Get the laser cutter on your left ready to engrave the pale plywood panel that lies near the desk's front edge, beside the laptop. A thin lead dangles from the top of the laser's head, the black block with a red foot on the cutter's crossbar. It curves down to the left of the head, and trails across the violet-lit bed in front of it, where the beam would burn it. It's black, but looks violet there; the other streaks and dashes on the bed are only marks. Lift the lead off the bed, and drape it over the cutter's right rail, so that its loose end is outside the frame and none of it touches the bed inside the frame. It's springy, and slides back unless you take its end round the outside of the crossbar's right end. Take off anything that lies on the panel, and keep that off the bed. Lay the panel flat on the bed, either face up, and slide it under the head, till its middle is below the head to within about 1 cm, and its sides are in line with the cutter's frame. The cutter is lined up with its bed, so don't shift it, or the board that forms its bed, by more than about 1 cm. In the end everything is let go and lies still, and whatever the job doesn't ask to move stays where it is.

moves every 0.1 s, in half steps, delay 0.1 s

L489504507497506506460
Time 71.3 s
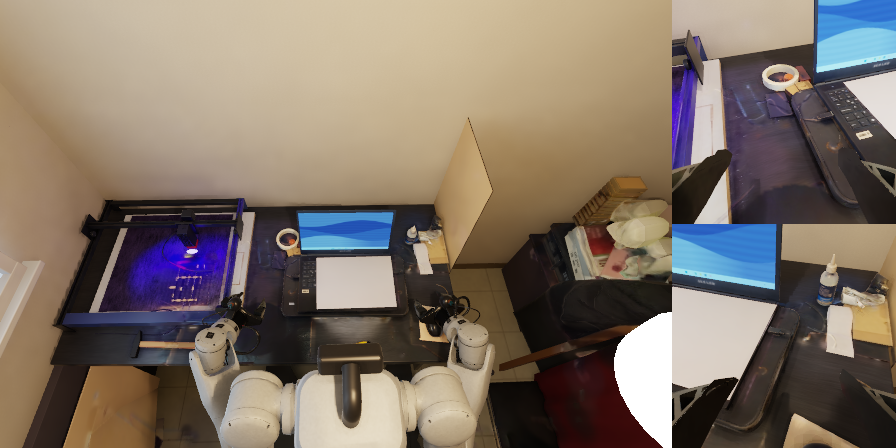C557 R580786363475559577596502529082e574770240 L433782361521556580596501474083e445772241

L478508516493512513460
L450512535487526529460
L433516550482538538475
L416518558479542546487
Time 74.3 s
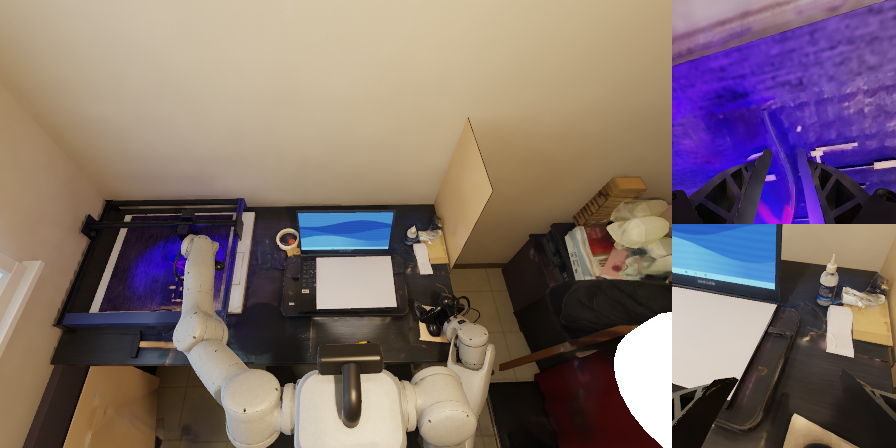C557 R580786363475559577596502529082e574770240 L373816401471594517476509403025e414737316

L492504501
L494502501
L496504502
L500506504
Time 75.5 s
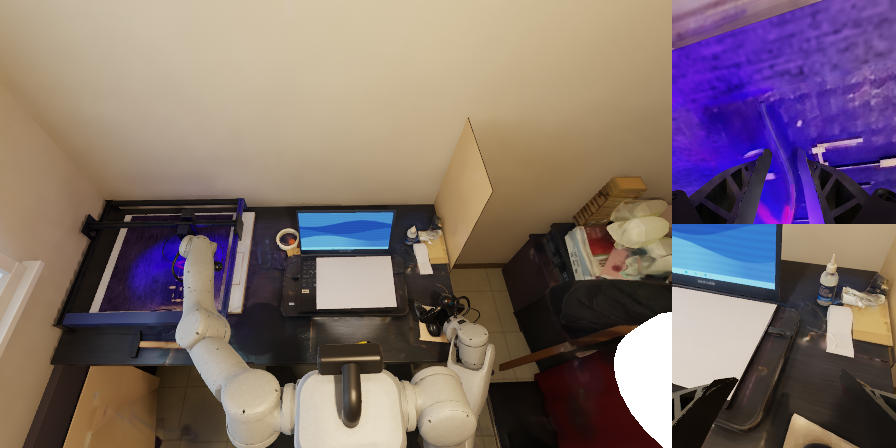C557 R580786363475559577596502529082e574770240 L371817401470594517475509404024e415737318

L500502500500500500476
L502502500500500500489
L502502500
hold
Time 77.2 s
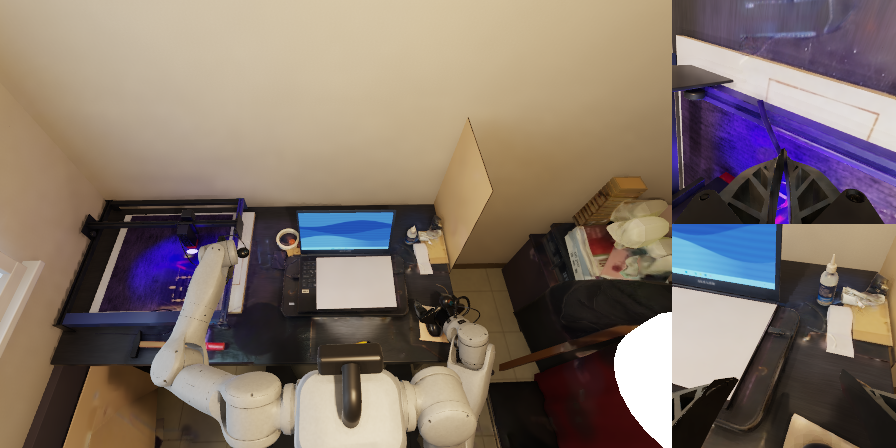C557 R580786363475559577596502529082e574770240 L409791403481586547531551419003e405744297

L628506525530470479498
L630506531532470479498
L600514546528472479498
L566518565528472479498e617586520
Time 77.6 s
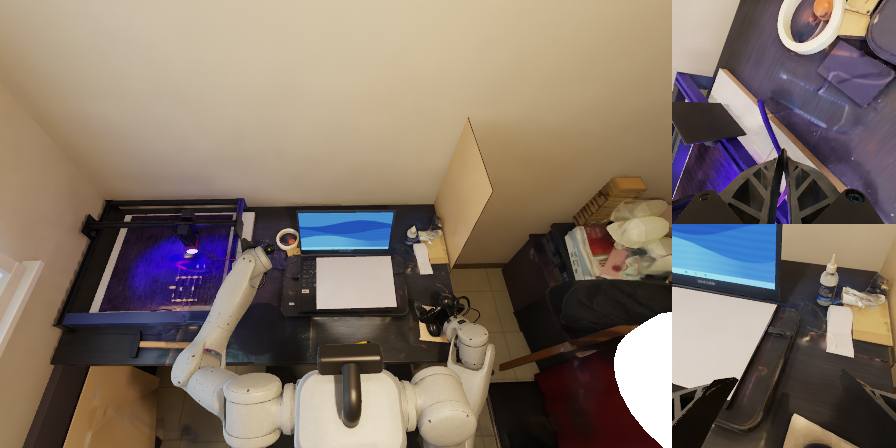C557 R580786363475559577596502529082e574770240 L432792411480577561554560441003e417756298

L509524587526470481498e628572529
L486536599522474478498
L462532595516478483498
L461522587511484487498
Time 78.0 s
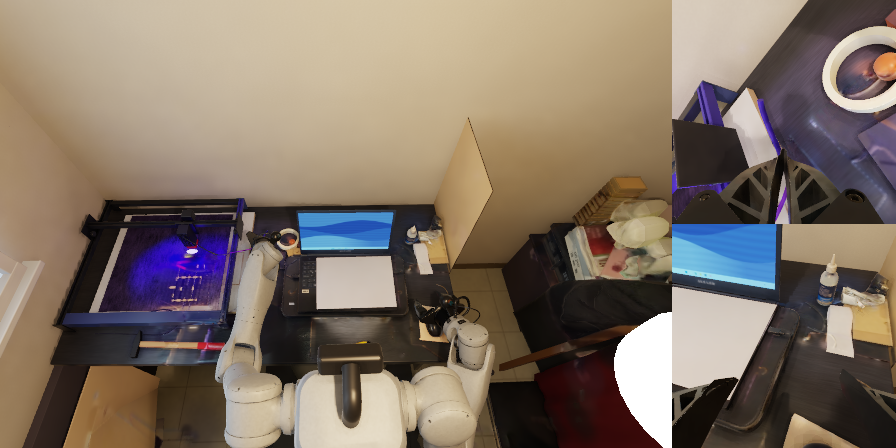C557 R580786363475559577596502529082e574770240 L428799432476568570571561465003e437764307

L457518572507492493498
L456516562e524464557
L454514556e517458556
L458510554
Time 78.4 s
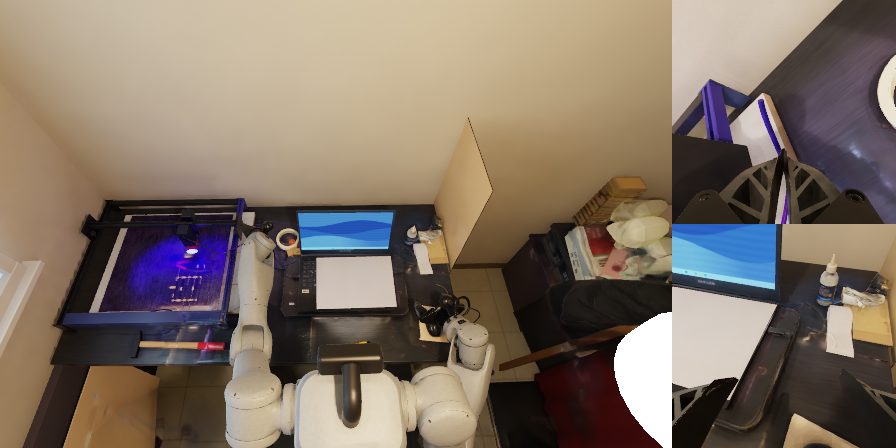C557 R580786363475559577596502529082e574770240 L421803442476567571572561467003e442759316

L468504539
L477500526
L490496515
L495496506
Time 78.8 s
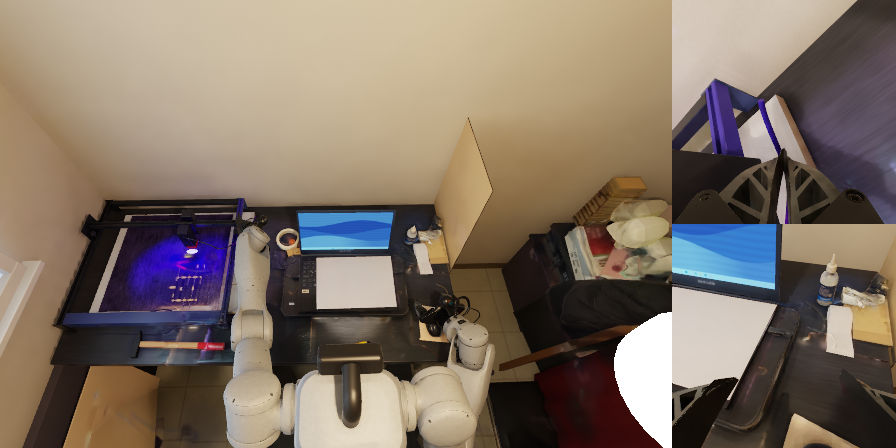C557 R580786363475559577596502529082e574770240 L417805448476567570573560467003e443753323

L498494502
L498496502
L498498502
hold
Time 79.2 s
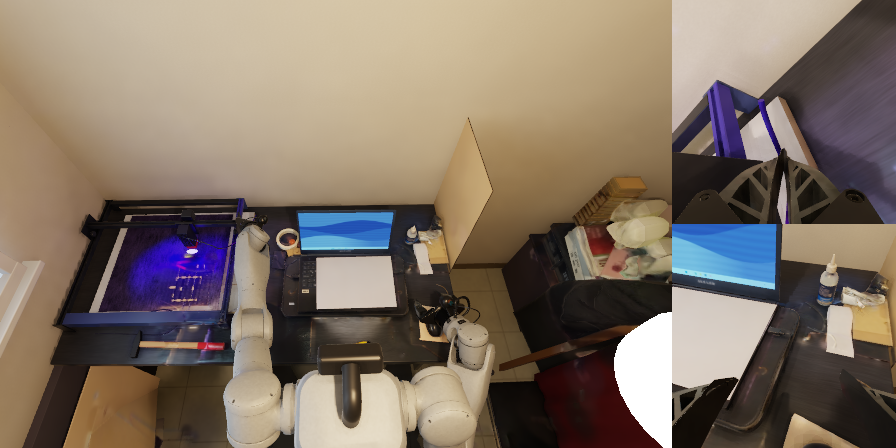C557 R580786363475559577596502529082e574770240 L417805448476567571573560467003e443753323

L498496502
hold
hold
hold
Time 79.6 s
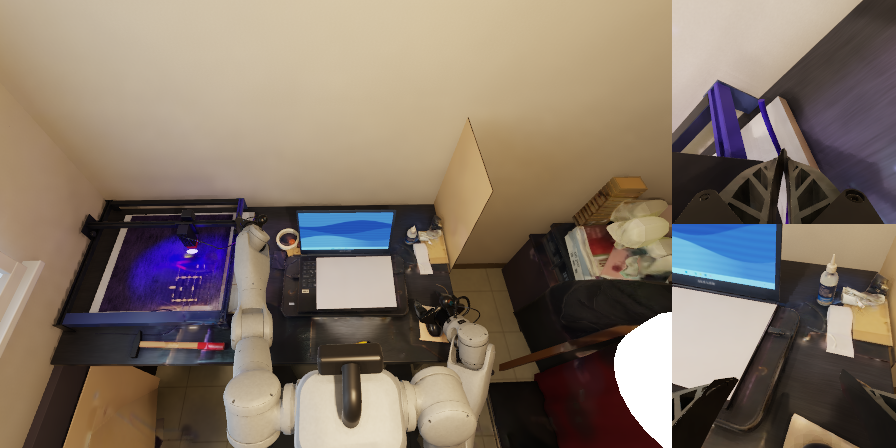C557 R580786363475559577596502529082e574770240 L416804448476567571573560468003e443752323

hold
L498500500500500500516
L498500500500500500516
L498500498500500500511
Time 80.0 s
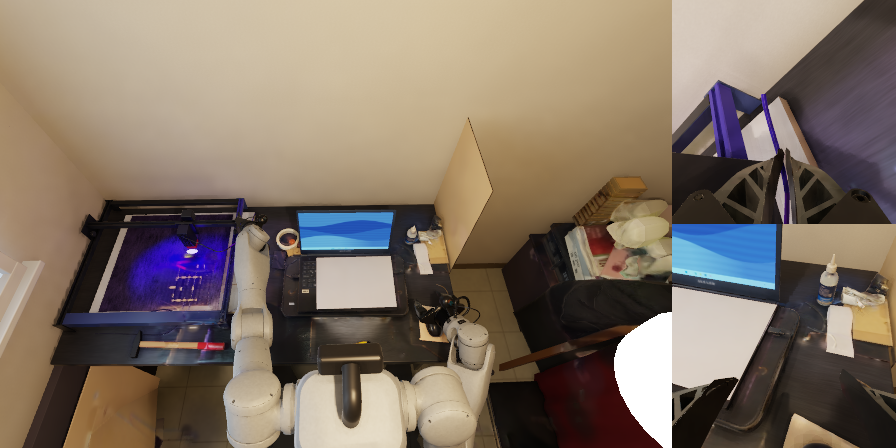C557 R580786363475559577596502529082e574770240 L416804448476567571573560468017e443752323

hold
hold
L500504498
hold
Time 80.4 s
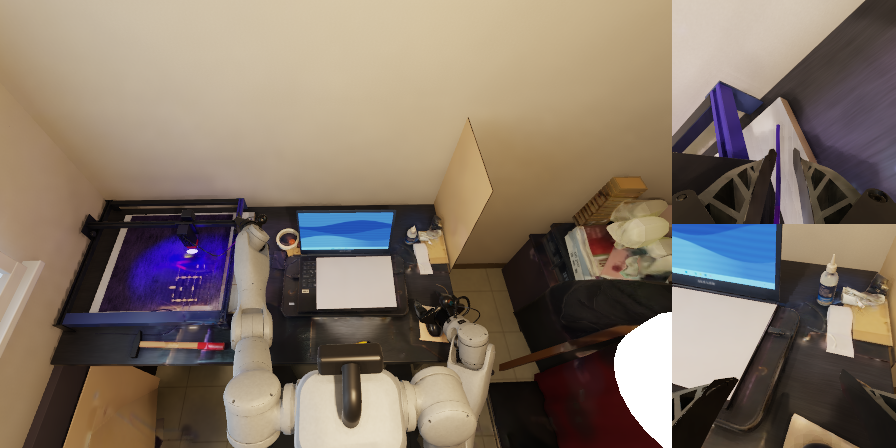C557 R580786363475559577596502529082e573770239 L416804448476567571573560468018e443753323

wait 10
R507512491496506500500 L502490496
R516522481490512497500 L503480490
R530546461480522496500 L506458479
R542564446475530493500 L509442467
R540570446475528493500 L525436448507510509500
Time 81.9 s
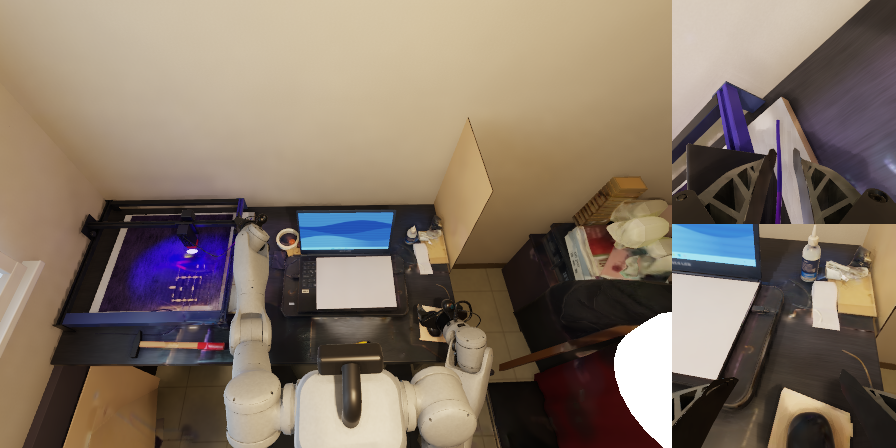C557 R587795356490569571599501513082e570769237 L418796444477567570574559468018e440758316

R531566453478522496500 L539442432513516513500
R519550470488514499500 L556460405519524516500
R510534481494508499500e472502497 L567464392522530518500
R505516492 L568480380524534522500
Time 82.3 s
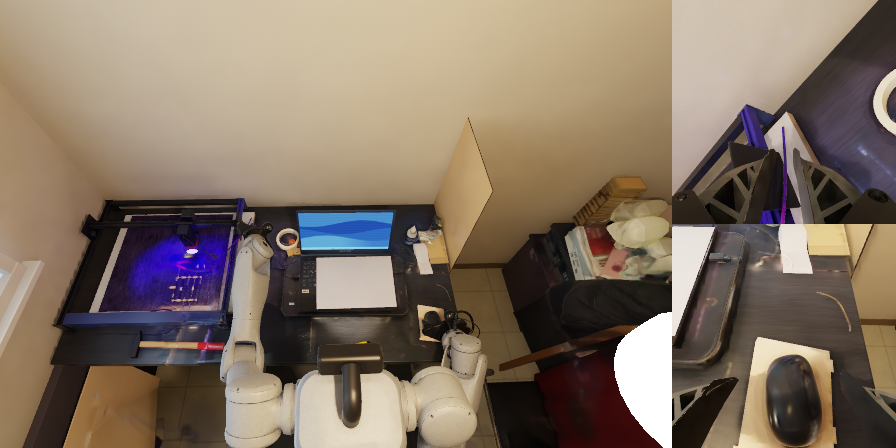C557 R592805349499576565600499502082e565769234 L429783428483554583562571467018e435768296

R498506498 L565488376526534523500e480536339
R500500500 L560506367526536523500e483516325
R500502500 L556514363528538525500
L552524359525538527500
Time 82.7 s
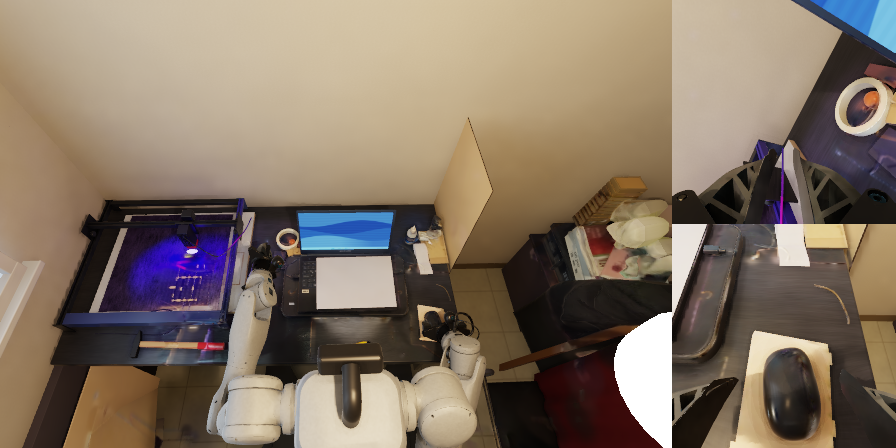C557 R592805349499576565600500501082e563769234 L443779404499530595539588473018e430771265

L554524359526538525500
Re487506509 L554524361526538525500
Re485508511 L554524361523540526500
L554522367523538526500
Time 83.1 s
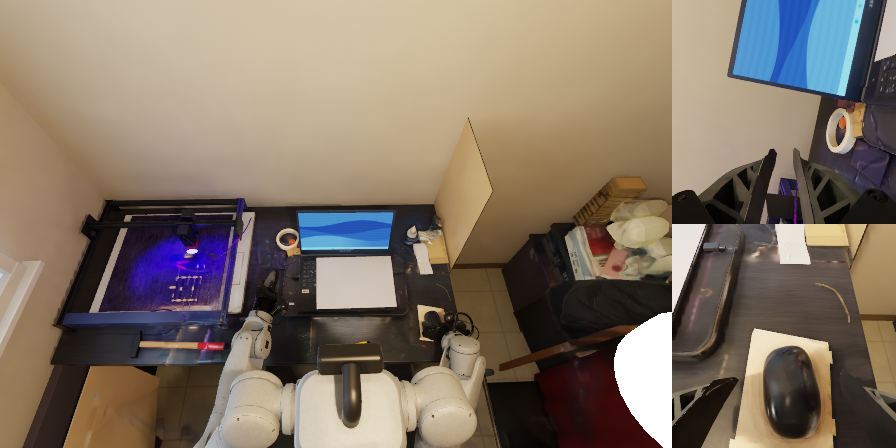C557 R592806349499576565600500501082e562769234 L456779374526507596512599489018e423759236

L551520372524536524500
L538520405514526518500
L523518436509518513500
Re487506511 L511506471505510507500
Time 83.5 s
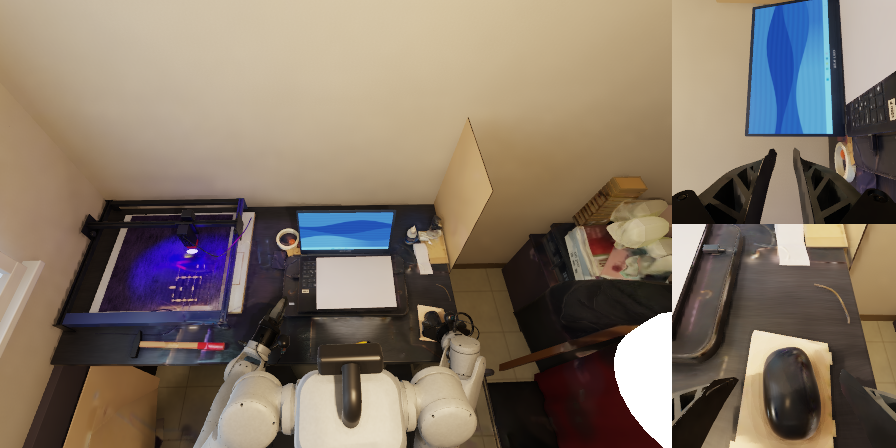C557 R592806349499576565600500501082e561769235 L463781357542499591501600501018e420749227

Re487506509 L503508492
hold
hold
hold
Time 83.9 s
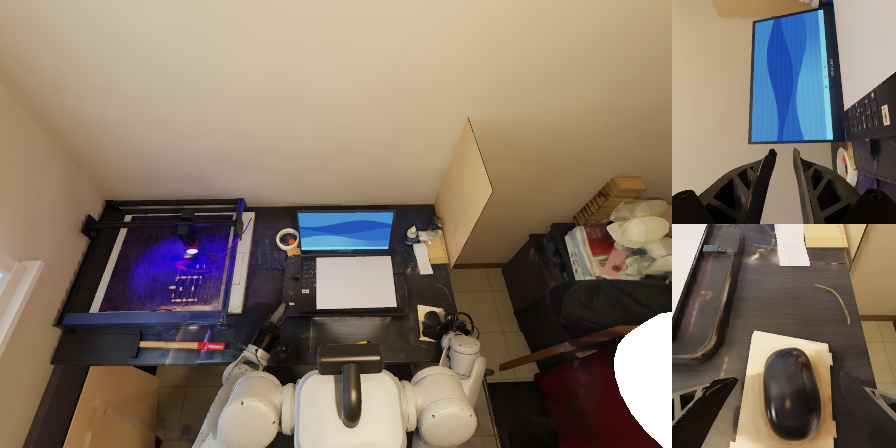C557 R592806349499576565600500501082e560770235 L463781356542500591500600501018e419748226

hold
hold
hold
hold
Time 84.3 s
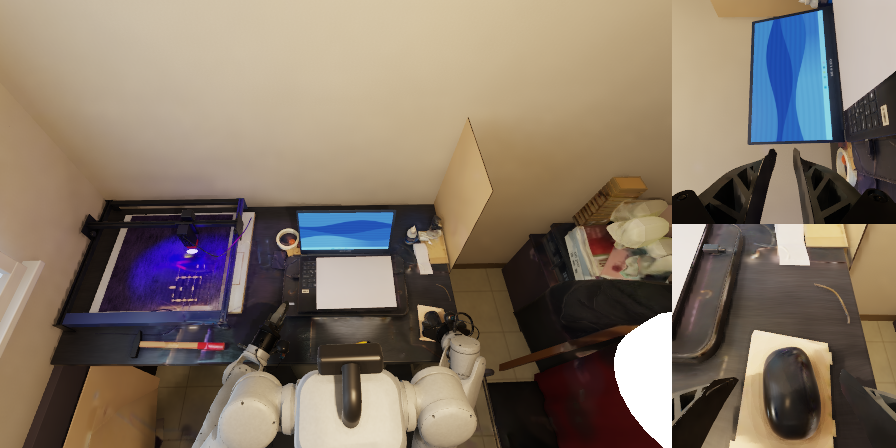C557 R592806349499576565600500501082e560770235 L463782356543500590500600500018e419748227

hold
R502508498500496500500
R506518499500492500500
R509530495498494500500
R507538495498494500500
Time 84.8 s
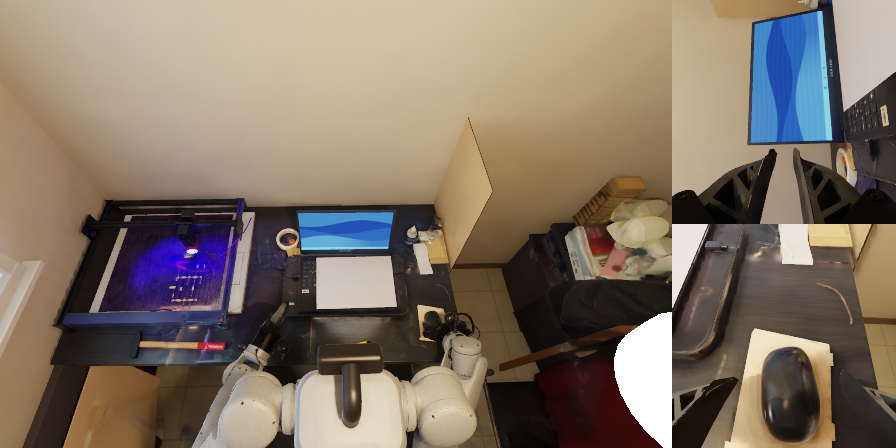C557 R593809349497576565600500505082e560770235 L463782356543500590500600500018e419748227

R502538496
R500536496e479506508
R496534498e473506511
R498532500
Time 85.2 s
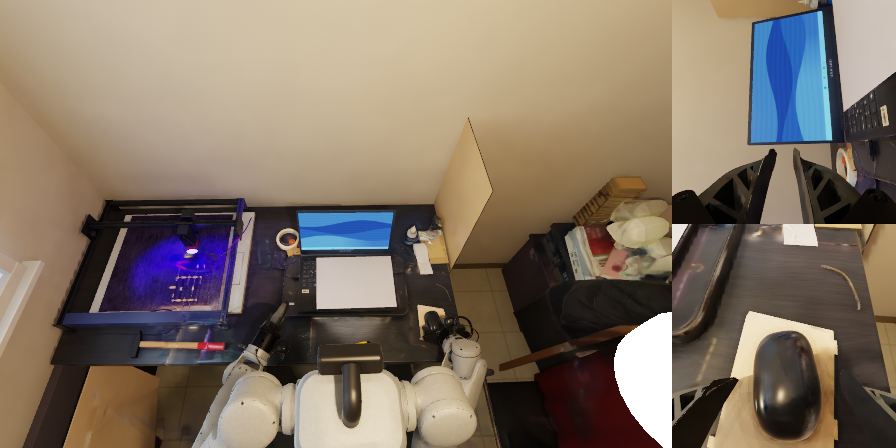C557 R593817349496576564600499507082e558770236 L463782356543500590500600500018e419748227

R500526498
R500520500
R498510502
hold
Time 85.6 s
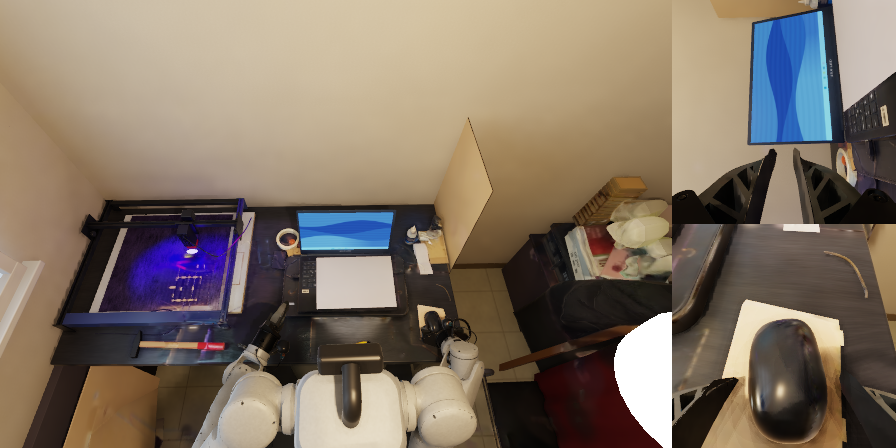C557 R593820348496577564600500507082e557771237 L463782356543500590500600500018e419748227

hold
hold
hold
R500500500500500500460
R500500500500500500460
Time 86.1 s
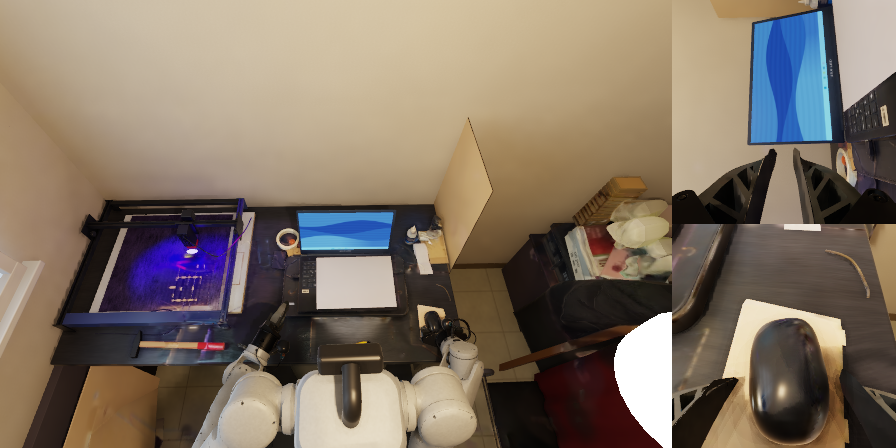C557 R593820348496577564600500507068e557771237 L463782356543500590500600500018e419748227

R500500500500500500460
R500500500500500500460
R500500500500500500460
R500500500500500500460
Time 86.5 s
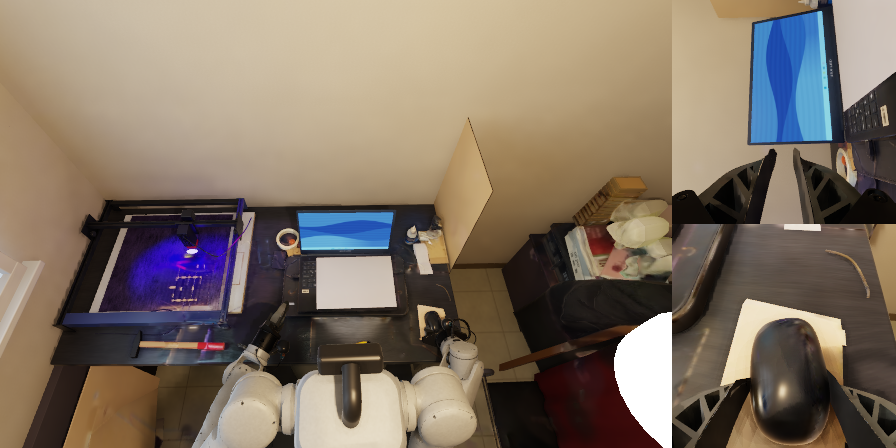C557 R593820348496577564600500507057e557771237 L463782356543500590500600500018e419748227

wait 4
R500490500
R500480500
R501460508
R503450514
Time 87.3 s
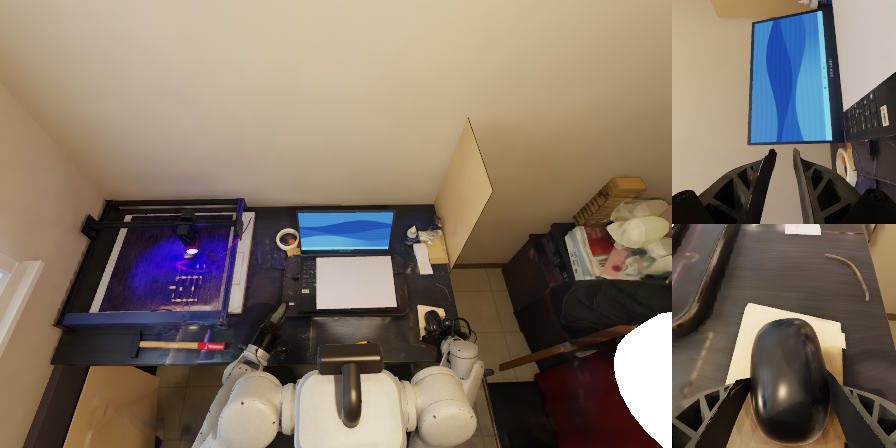C557 R593817349495577564600501507057e559771238 L463782356543500590500600500018e419748227

R505456547
R507470575
R504486601e528536597
R505498613e519534612
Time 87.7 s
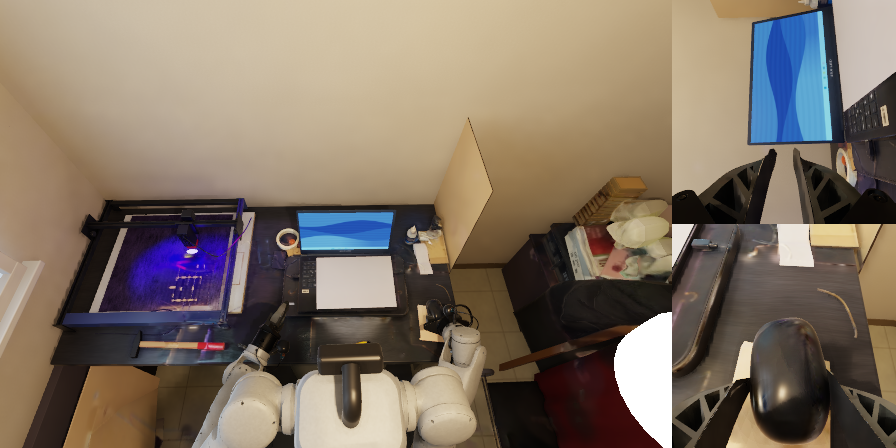C557 R595811361497577563600499506057e564775248 L463782356543500590500600500018e419748227

R503500615
R503504607
R502516577
R501524550
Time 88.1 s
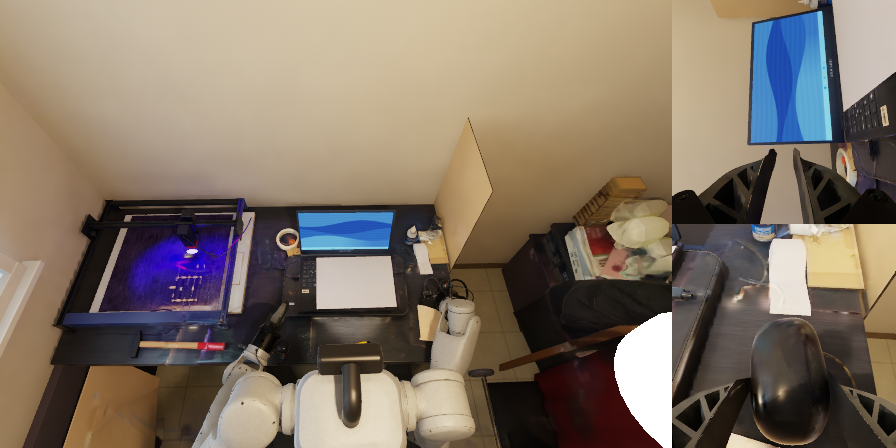C557 R595813382496576564600499507057e567779266 L463782356543500590500600500018e419748227

R502532522e471504531
R499534508e462504520
R498526500
R502518498
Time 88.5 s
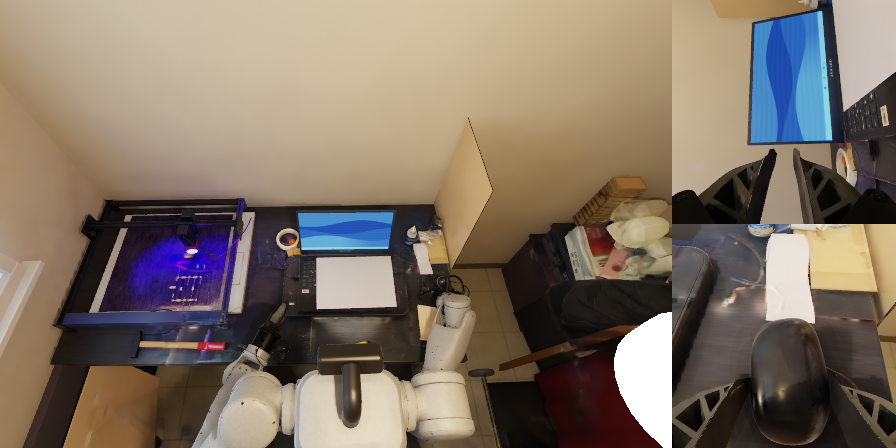C557 R595819384496577564600500507057e563780272 L463782356543500590500600500018e419748227

R502508500
hold
hold
hold
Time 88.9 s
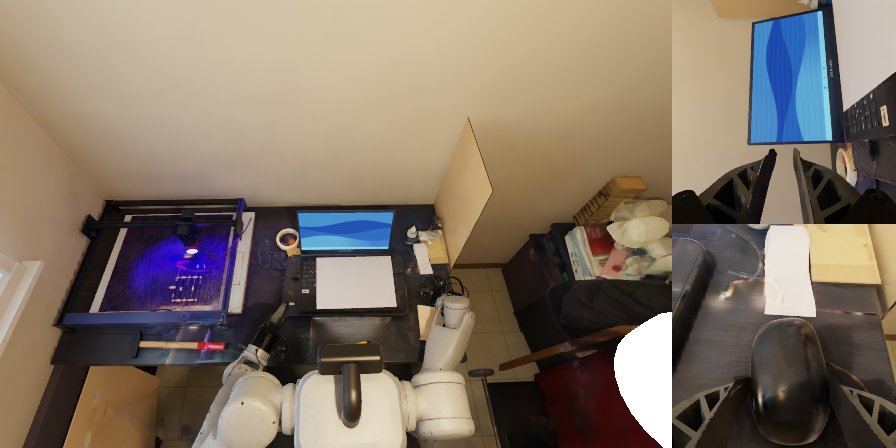C557 R595820384496577564600500507057e562780272 L463782356543500590500600500018e419748227

R502498500500500502526
R502498500500500502526
R502500500500502500521
hold
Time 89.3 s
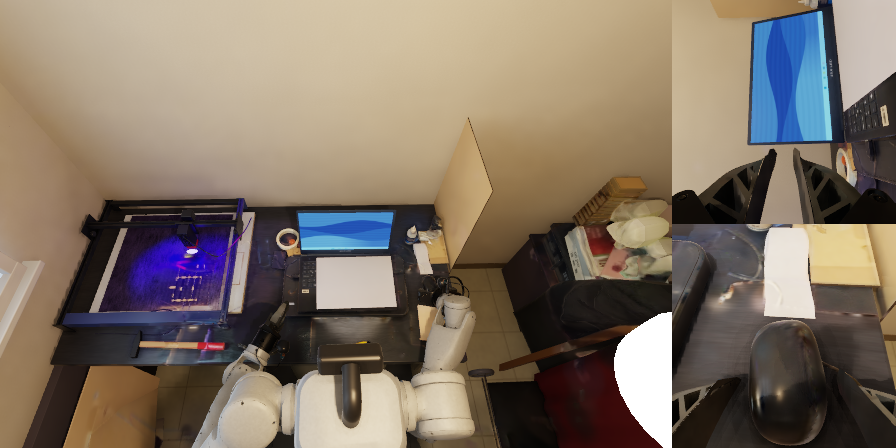C557 R595820385496576564600500506081e562780272 L463782356543500590500600500018e419748227

hold
hold
hold
R502492500
R502484500
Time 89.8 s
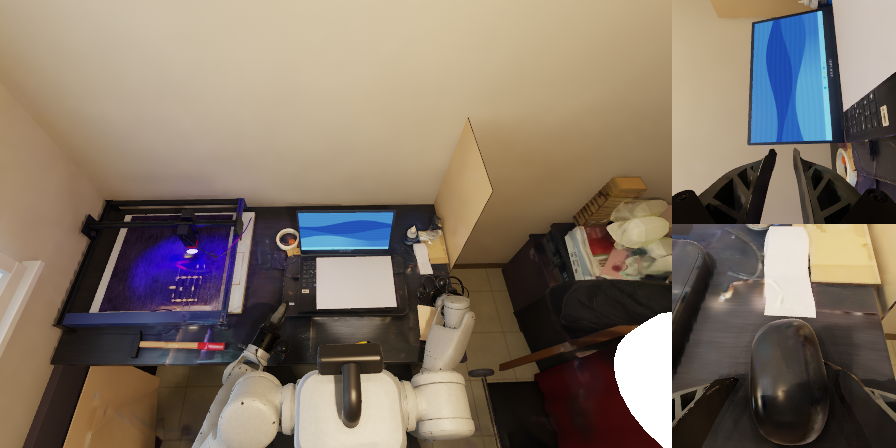C557 R595820384496577564600501506081e563780272 L463782356543500590500600500018e419748227

R500454502
R498430502
R502434504e504500517
R502450504e492500519
